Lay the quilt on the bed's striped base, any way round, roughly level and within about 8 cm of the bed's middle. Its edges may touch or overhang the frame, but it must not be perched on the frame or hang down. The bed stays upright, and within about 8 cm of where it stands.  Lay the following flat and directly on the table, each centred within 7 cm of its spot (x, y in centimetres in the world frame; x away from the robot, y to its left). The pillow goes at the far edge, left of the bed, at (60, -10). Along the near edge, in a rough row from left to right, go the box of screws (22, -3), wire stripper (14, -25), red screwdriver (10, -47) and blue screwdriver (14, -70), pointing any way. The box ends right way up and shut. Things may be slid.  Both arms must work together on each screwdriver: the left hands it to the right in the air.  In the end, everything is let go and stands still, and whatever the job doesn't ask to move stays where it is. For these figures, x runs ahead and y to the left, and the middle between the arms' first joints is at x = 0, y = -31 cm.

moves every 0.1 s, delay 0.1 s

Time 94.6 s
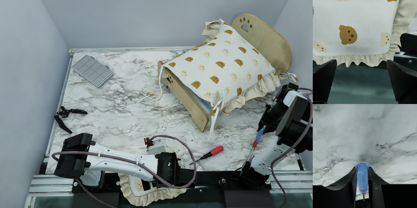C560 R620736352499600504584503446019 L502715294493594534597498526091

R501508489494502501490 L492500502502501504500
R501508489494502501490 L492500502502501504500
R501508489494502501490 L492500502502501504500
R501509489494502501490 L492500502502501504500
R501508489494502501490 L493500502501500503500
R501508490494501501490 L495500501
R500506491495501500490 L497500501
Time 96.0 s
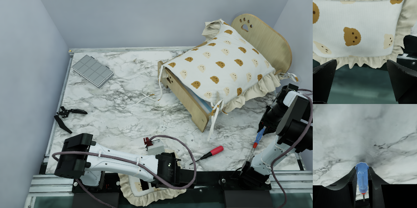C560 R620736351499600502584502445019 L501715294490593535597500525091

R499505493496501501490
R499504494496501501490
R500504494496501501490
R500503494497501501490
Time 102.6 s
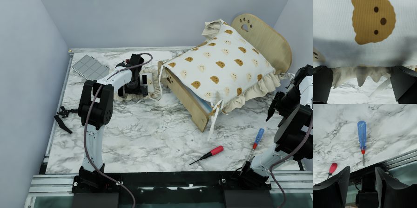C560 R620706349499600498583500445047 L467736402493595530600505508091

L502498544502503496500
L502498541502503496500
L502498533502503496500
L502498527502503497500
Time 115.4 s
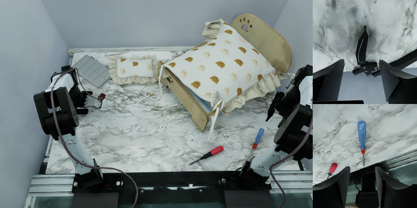C560 R620706349498600498583500445047 L398732379498600500494499400064

L501521504
L501522504
L501524504
L501524504
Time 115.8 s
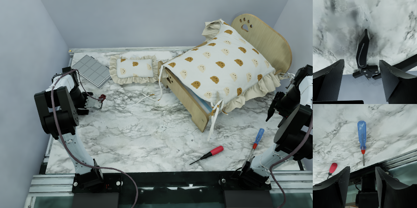C560 R620706349498600498583500445047 L398734379498600500494500400064

L501524504
L501523503
L501521504
L501518504
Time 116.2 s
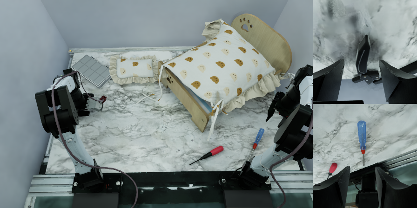C560 R620706349498600498583500445047 L398737379498600500494499400064

L501515504
L501514503
L501514502
L502514502
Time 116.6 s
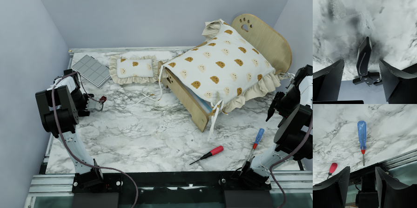C560 R620706349498600498583500445047 L398738379498600500494500400064

L502514502
L502514502
L502513502
L501513502
L502513502
L502513502
L502513502
L502513502
L502513502
L501512502
L500500500500500500500
hold
L501499500
hold
L501500500500500500460
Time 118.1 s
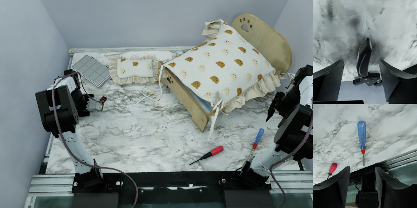C560 R620706349498600498583500445047 L398738379497600500494500400064

L501500500500500500460
L501500501500500500460
L501500501500500500474
L501500501500500500478
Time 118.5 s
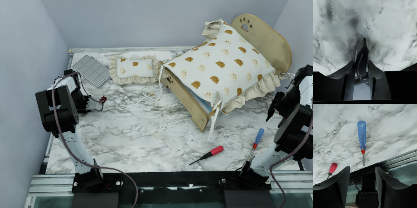C560 R620706349498600498583500445047 L398738379497600500494499400021

L501500501500500500480
L501500501500500500480
L501500501500500500480
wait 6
L500491500
L500482500
L502463500
L504444500
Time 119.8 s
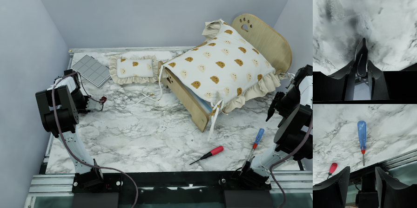C560 R620706349498600498583500445047 L398738378498600498494498400020

L516440499
L528442495503501501490
L539449488
L531462488
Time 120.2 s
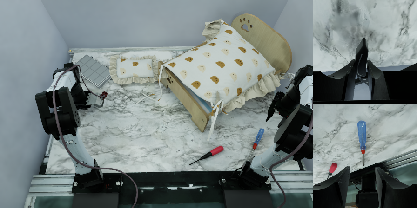C560 R620706349498600498583500445047 L403727379498600498492498400020

L531474486500497501490
L532482483499496501490
L538484481499496502490
L533484483500497502490
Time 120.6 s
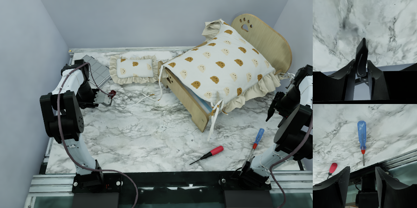C560 R620706349498600498583500445047 L416722376498600496489496401020

L532483483501497502490
L531484482502496502490
L535486479501496502490
L530487482501496502490
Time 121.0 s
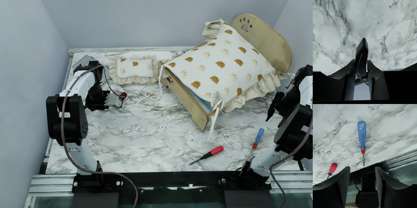C560 R620706349498600498583500445047 L428721373497600496488495401020

L531487483501496502490
L530488481501496502490
L534488477501496502490
L528488480501497501490
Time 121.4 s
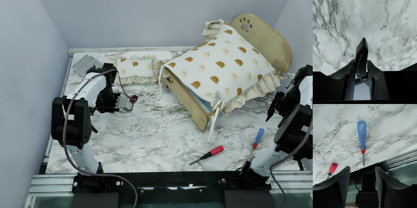C560 R620706349498600498583500445047 L438720370496600495487495401020

L528488479501496501490
L528488479501495501490
L533490475501496501490
L528489477501497501490
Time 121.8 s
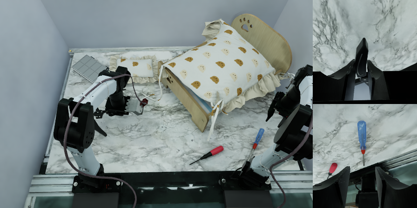C560 R620706349498600498583500445047 L449720366496600496486495401020

L528489477501497500490
L527489477501496500490
L532490475501496500490
L528490477501497500490
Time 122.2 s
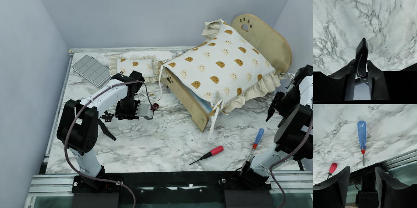C560 R620706349498600498583500445047 L460719361495600496484495401020

L528490476501496499490
L528491477501495499490
L533491475501495499490
L528491479501496499490
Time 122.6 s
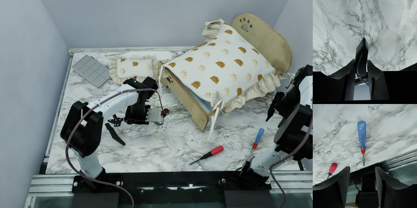C560 R620706349498600498583500445047 L470719355495600497483496402020

L530491480501496499490
L532491482501495499490
L538492481502495499490
L532493484501496499490
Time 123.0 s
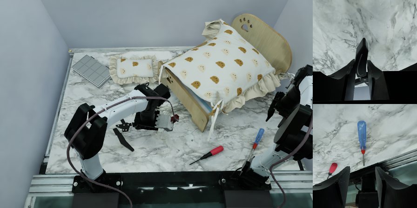C560 R620706349498600498583500445047 L480719349495600498482497402020

L531495483501495499490
L531496484501494499490
L538497482502495499490
L531496485501496499490
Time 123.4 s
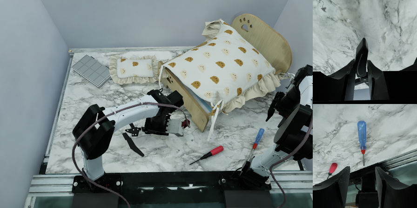C560 R620706349498600498583500445047 L491719344496600499482498402020

L530502485502496499490
L528507487502495499490
L529509488502495498490
L527517491502496498490
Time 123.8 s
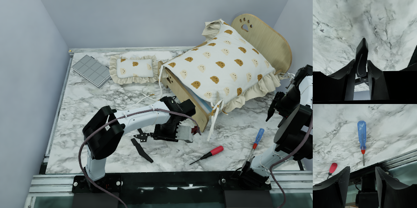C560 R620706349498600498583500445047 L501723337494600499482498402020

L521520496502497497490
L514521501502496497490
L509515502502497497490
L503515501502497498490
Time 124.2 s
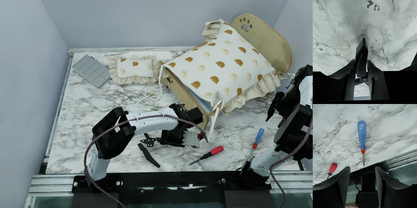C560 R620706349498600498583500445047 L506729336496600500483499402020

L500514500501497499490
L500514500
L500513500
L500511501
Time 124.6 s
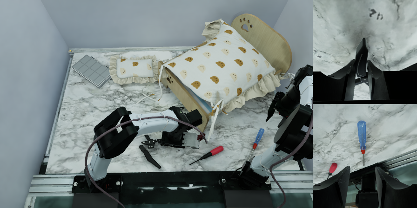C560 R620706349498600498583500445047 L506733336497600501484500401020

L499508500
L499508500
L498509500
L498509500
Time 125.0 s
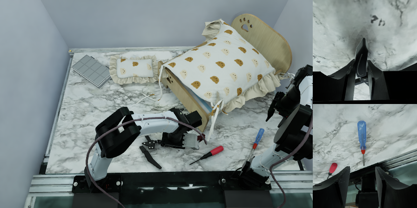C560 R620706349498600498583500445047 L507736336497600501484501401020

L498507500
L498503500
hold
L498500500
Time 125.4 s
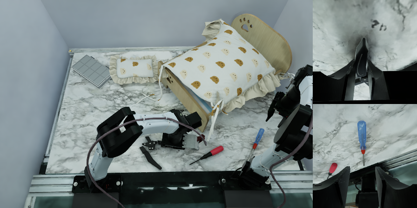C560 R620706349498600498583500445047 L507738336497600501484501401020

L497500499
L497500499
L497500499
L497500499
L497500499
L497500499
L498499500
hold
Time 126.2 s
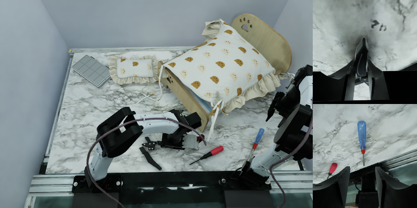C560 R620706349498600498583500445047 L506738336497600501485500401020

L499498501
L499498501
L499498501
L500498501
L499498501
L499498501
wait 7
L500498500500500500540
L500498500500500500540
L500498500500500500540
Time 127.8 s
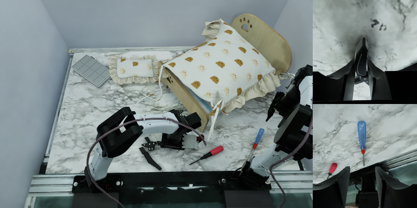C560 R620706349498600498583500445047 L506738336496600501485500401039

L502499501500500499536
L503499501501500498532
L504499501501500498521
L504499501
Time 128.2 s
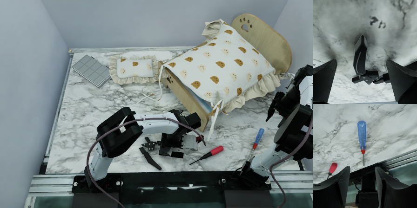C560 R620706349498600498583500445047 L505738335495600501485500401090

L504499501
L504499501
L504499501
L503499501
L504499501
L503490501
L503481501
L499463505501499498500
L495447508501497497500
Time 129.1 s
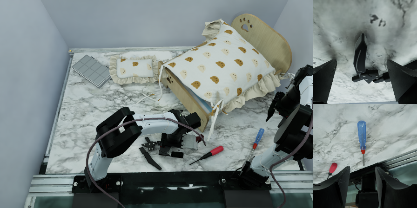C560 R620706349498600498583500445047 L505735335495600501486500401091

L487448518503493496500
L477456525505490495500
L467469529505487496500
L471482523503489498500
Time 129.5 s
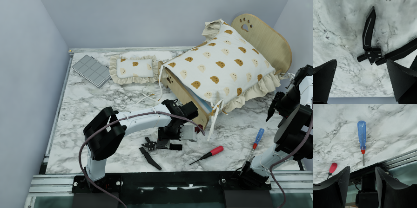C560 R620706349498600498583500445047 L502722340501600505492505400091

L470490521503490499500
L469494522503489498500
L465494527505488497500
L473493526505490496500
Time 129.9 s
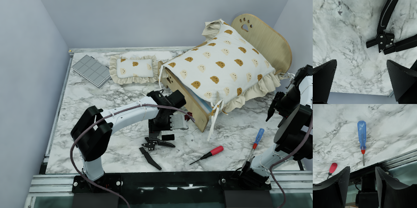C560 R620706349498600498583500445047 L492718346502600508505508400091

L476492529507490495500
L477494531507490494500
L472496534507489494500
L476496530506491495500
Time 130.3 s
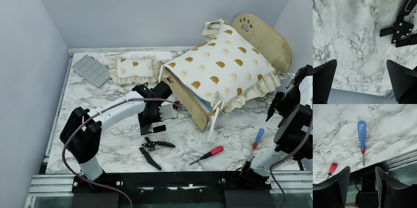C560 R620706349498600498583500445047 L482715353504599513520512403091

L478495531507492495500
L479495532508492495500
L474495537508490494500
L479496531507492495500
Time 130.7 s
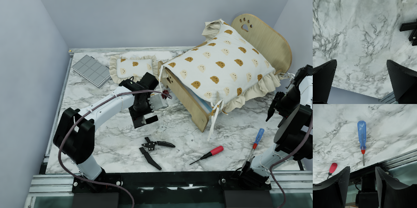C560 R620706349498600498583500445047 L473714361506598519533516407091

L480496533508492494500
L483495534508492494500
L478494539509490493500
L483495533508492494500
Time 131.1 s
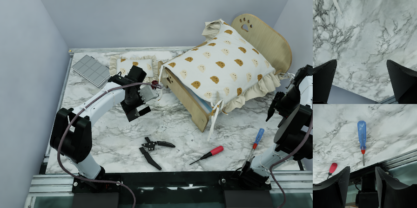C560 R620706349498600498583500445047 L465713369506597525546520413091

L485493536509492493500
L488492540510492492500
L484491546511490491500
L479490553512487491500
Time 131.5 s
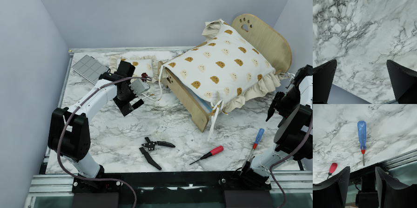C560 R620706349498600498583500445047 L456711377506595532558523422091

L480492556512486491500
L483495554511486491500
L483496554511486490500
L481495554511485490500
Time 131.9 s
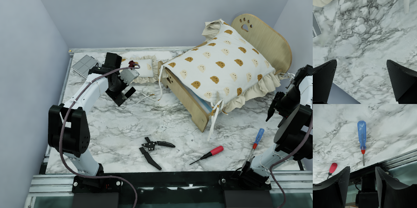C560 R620706349498600498583500445047 L447710388505591540570526434091

L481494554512485490500
L480494555513485490500
L479495555513485490500
L480495553513486491500
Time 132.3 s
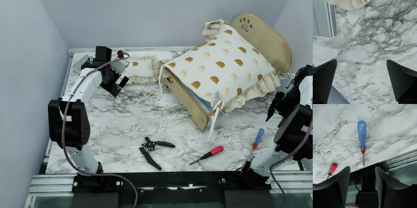C560 R620706349498600498583500445047 L440709398503588547581526447091

L477494555514485490500
L475494554514485490500
L476494553514485490500
L473494554515485491500
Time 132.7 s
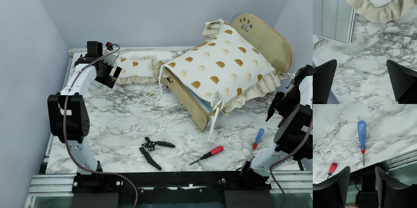C560 R620706349498600498583500445047 L432708408500584555589524462091

L473494554516485491500
L474494551515486491500
L471494552516485491500
L469493553517485491500
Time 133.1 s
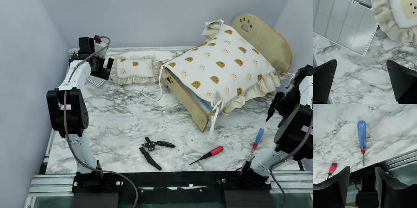C560 R620706349498600498583500445047 L424708419496579562596521479091

L471493551517486491500
L469494551517486491500
L468494551517486491500
L468493551517486492500
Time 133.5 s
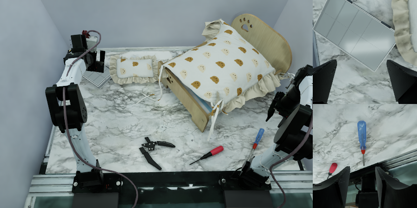C560 R620706349498600498583500445047 L415708428491573568599516496091

L467495553517486492500
L467497553517487493500
L465498554517486493500
L472498543514490495500
